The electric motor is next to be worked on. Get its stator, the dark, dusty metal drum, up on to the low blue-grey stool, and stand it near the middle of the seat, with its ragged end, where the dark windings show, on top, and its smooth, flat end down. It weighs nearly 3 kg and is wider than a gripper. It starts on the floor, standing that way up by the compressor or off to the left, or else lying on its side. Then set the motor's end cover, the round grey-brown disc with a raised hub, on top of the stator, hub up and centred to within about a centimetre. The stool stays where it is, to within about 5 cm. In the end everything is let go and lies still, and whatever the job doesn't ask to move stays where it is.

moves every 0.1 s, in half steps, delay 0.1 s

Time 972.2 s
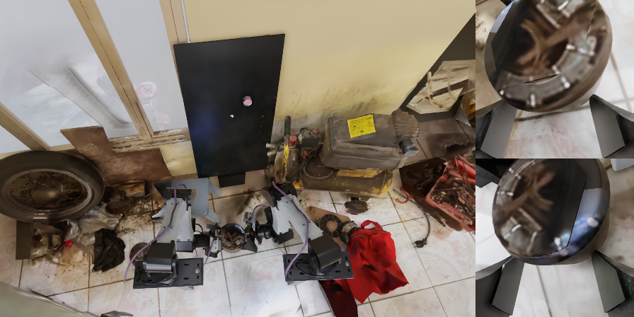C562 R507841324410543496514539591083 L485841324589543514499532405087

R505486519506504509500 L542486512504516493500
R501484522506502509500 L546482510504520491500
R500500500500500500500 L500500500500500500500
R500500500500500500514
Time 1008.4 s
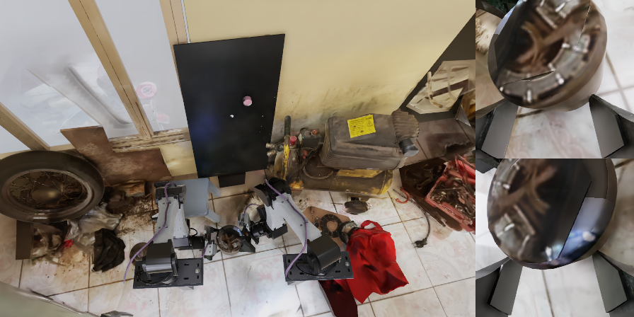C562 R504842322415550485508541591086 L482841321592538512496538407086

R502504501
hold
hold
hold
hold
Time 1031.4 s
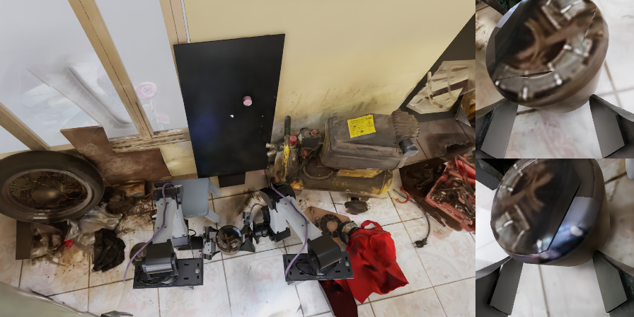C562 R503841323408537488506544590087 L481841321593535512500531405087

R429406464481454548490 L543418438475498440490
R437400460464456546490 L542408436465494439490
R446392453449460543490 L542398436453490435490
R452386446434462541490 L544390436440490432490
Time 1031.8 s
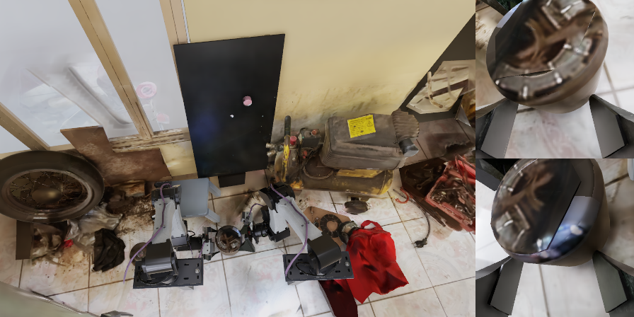C562 R502841322408536486504546589086 L481841320593533513502529404087

R460382438421462540490 L546382435430488431490
R466376436413462540490 L549380431420486431490
R470372435406464537490 L552382424413484430490
R473374439406464535490 L552386417409482431490
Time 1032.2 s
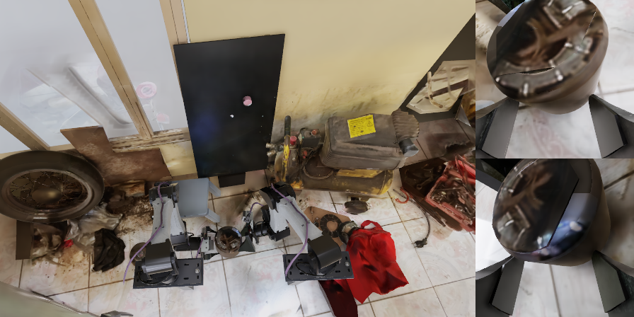C562 R502839320406531483505559580084 L480839317594532510505514401085

R474376445405466533490 L553390411404480433490
R500500500500500500504 L500500500500500500490
R500500500500500500500 L500500500500500500495
R490490511 L498500507508502500500
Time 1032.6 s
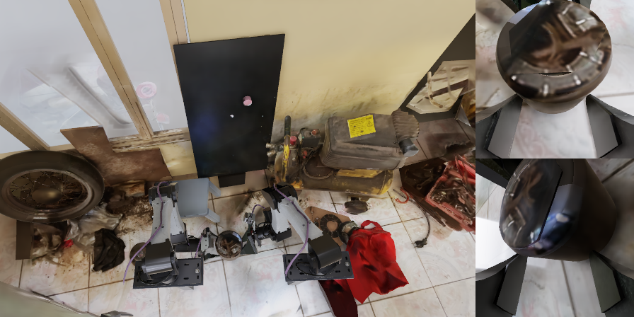C562 R505841316407531481506564576078 L481839314594532508507503400078

R489488513 L500500508508500500500
R489488513 L500500508508500500500
R489488513 L500500508
R489488513 L500500508
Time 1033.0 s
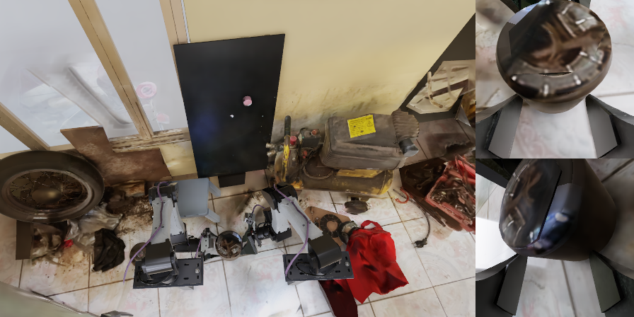C562 R505841316407531481506564576078 L481839314594532508507504400078

R496494517508504498514 L493504504511500503510
R506498523519510493509 L486508501518500506510
R502496526528510489506 L483510496521502509507
R497492532538510487500 L483514490522506513500
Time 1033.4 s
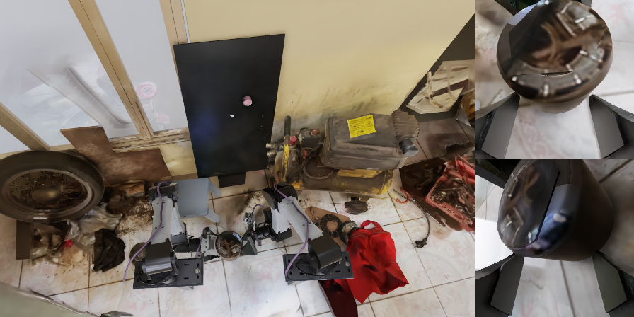C562 R505841317407533483508563578086 L481839315594532508505509401086

R490486533542508486500 L485516489522506515500
R482482544544508487500 L489516488521508518500
R478476553543508492500 L489514490518506516500
R476474561540508496500 L490514494516504515500
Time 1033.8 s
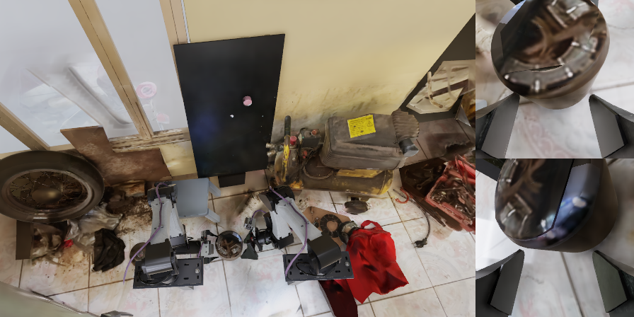C562 R507842314410543489514551585086 L480840314593536509501521402086

R479476557531508499500 L491510504515502511500
R482480545521506501500 L494508508514502509500
R485482532515504501500 L496504509512502507500
R487484524509502502500 L496502509512502505500
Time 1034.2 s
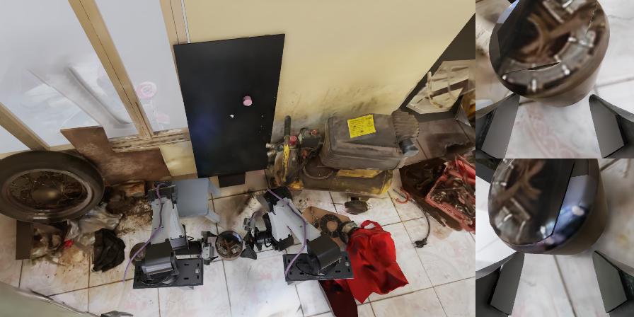C562 R506841316411545493516545588086 L479841315592538511499529404086

R488486519509502502500 L496500509509502504500
R488486519509502502500 L495500505505500503500
R488486519509502502500 L495502503
R489486521509502502500 L495502503
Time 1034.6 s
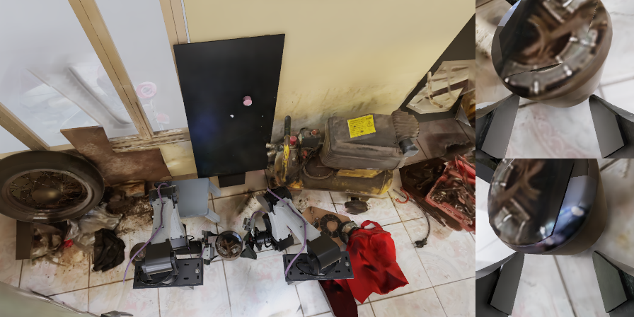C562 R506841316411545493516546588086 L480841316592538511498532405086

R489486521509502502500 L495502503
R490488519509502502500 L495502503
R492488518506502501500 L495502503
R494490518 L495502503
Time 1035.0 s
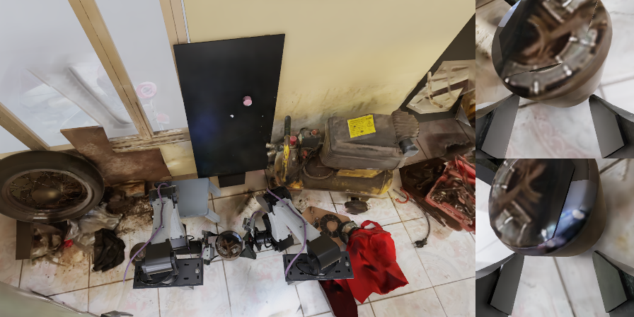C562 R505841316411545495517544588086 L480841316592538511498533405086

R494492516 L497502503
R497496511 L496502501
R499498504
R499500504
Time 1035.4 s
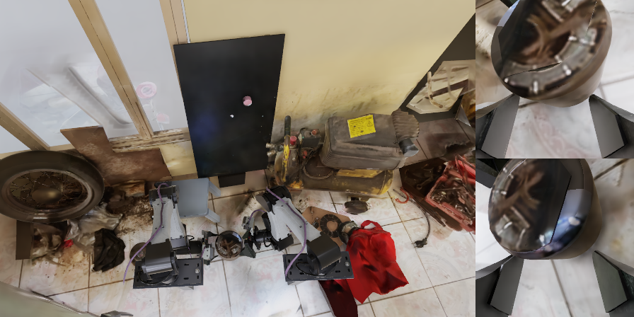C562 R505840317411545495517543589086 L479841316592538511497533406086

R499498504
R499500504
R499500504
R497500505
R499500504
R499500504
R499500504
R499500504
R492500500502498501500 L507498496500502500500
R483500496 L513496493502506500500
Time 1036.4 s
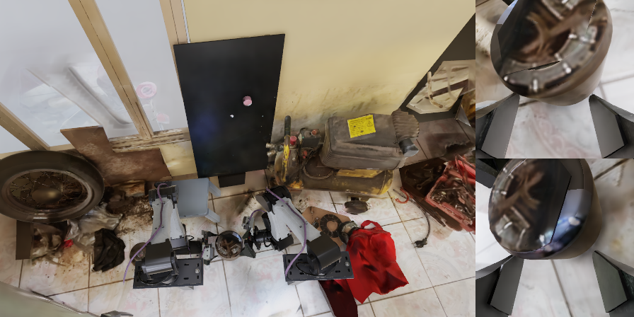C562 R505840317411545495517543589086 L479841316592539511498533405086

R480498495502496501500 L517496492502508500500
R478498493505496503500 L517498494504508499500
R484498500 L515498501
R486500503 L514498499
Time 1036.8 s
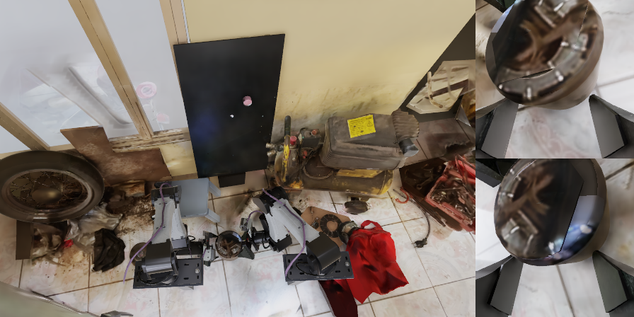C562 R503840315411545493514543589086 L481841315592539509494534406086

R488500501500500502500 L514496499503504497500
R485502499498498500500 L516496498505506495500
R483502496494498501500 L518494498506508492500
R480502493492496502500 L520492499510510491500
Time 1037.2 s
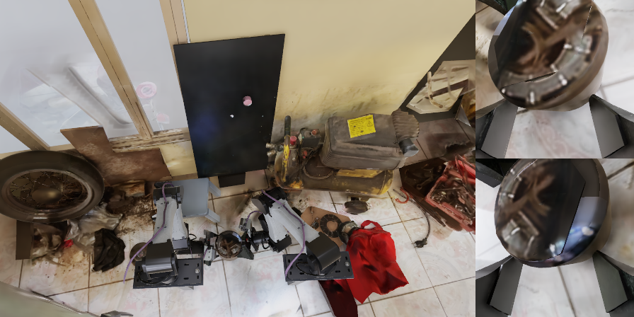C562 R503840315411546493515544589087 L481841316591540509493536407087

R477502491490494500500 L521492501512512491500
R475502490488494501500 L523490503516512488500
R477502489488492503494 L523490503514512488494
R477500489488492503494 L523490501511512487494
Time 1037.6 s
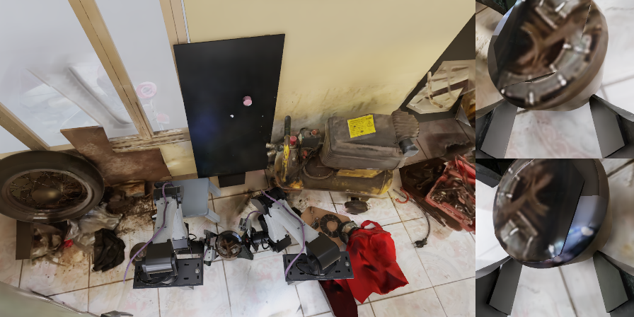C562 R502840315412546493517545588088 L481841316591540509492537408087

R477500489488492503494 L523490501511512487494
R477500489488492503504 L523490501511512487504
R477500489488492503500 L523490501511512487500
R477500489488492503500 L523490501511512487500
R477500489488492503500 L523490501511512487500
R477500489488492503500 L523490503511512487500
R477500489488492503500 L523490501511512487500
R477500489488492503500 L523490501511512487500
R477500489488492503500 L523490501511512487500
R477500489488492503500 L523490501511512487500
R477500489488492503500 L523490501511512487500
R477500489488492503500 L523490503511512487500
R477500489488492503500 L523490503511512487500
R477500489488492503500 L523490501511512487500
R477500489488492503500 L523490503511512487500
R477500489488492503500 L523490501511512487500
R457476517499490515490 L536464487504510472490
R436452542511490528490 L547440474496510458490
R435450538509486531490 L552430477496510451490
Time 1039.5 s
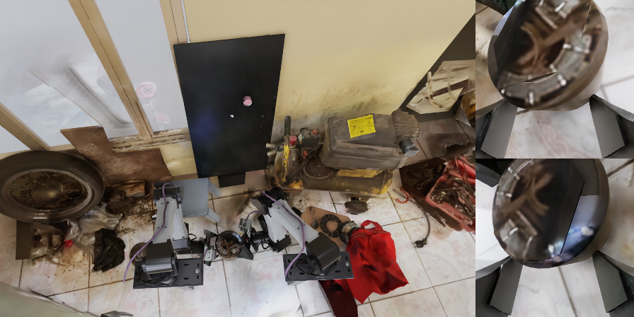C562 R502841315412547493516544588086 L481841316591540509492537408087

R434448534508484533490 L557420480497510445490
R435450545508486533490 L556420495501510444490
R437450554508488533490 L554422512505510445490
R438450558508488535490 L552430510503510446490
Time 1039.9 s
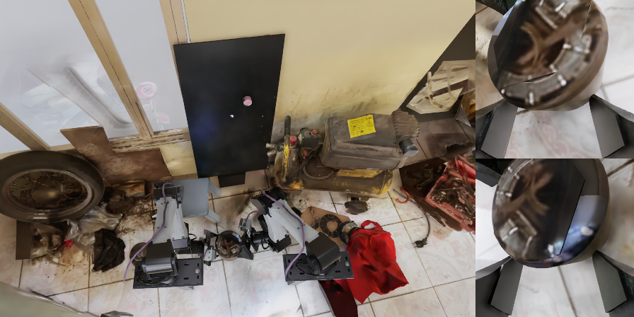C562 R503841315412546493516544588085 L481841316591540508492537408087

R440450560509488537490 L552436510502508448490
R440444566510486541490 L547446515505508453488
R440444568512484542492 L542454519511506458489
R435442565512482542492 L543452516508506455491
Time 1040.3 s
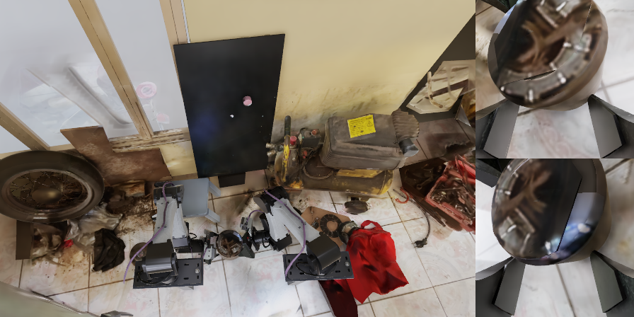C562 R504841317411545493516546587080 L481841317592538508493536407083

R500500500500500500492 L500500500500500500491
R500500500500500500495 L500500500500500500493
R499504496 L496504501501502498495
R499504496
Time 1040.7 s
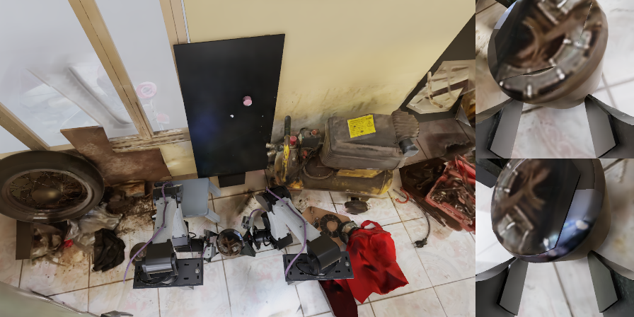C562 R505841317411545494517546587074 L481841318592538508494536407075

R500502498
R501502494
R501502494 L502504500
R501502496
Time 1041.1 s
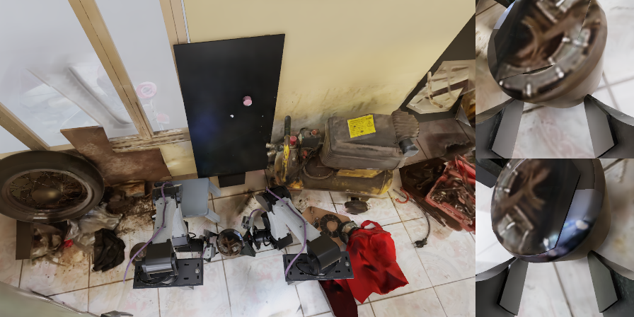C562 R505841317411545494517546587074 L481841318592538508493536407074

R501502496
R501502494
R501502494
R501502494
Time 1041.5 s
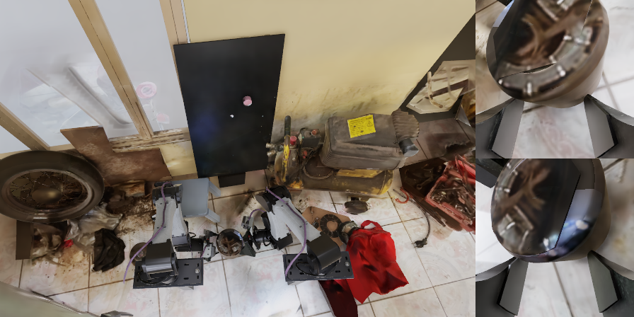C562 R505841317411545494517546587074 L481842318592538507493535407074

R501502494
R501502494
R501502494
R494496499505496505513 L506494501501500498514
